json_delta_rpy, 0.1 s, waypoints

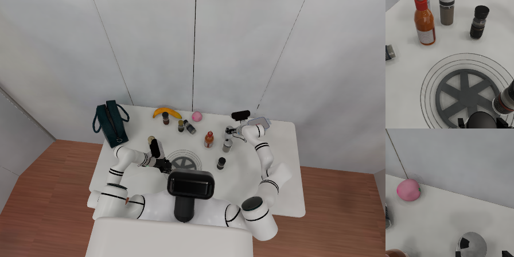R 545 -223 121, 50 16 -85, 31 -95 1, 64. L 290 125 116, 20 -50 -84, -92 -38 0, 51. Camera -153 -22 1312, 50 3 -87, 9 -100 2

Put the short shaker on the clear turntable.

{"right": {"position": {"x": 19.0, "y": 11.8, "z": -35.0}, "rotation": {"roll": 0.3, "pitch": -0.2, "yaw": 0.8}}, "left": {"position": {"x": 0.0, "y": 0.0, "z": 30.0}, "rotation": {"roll": 0.1, "pitch": -0.2, "yaw": 0.4}, "grip": 0.83}}
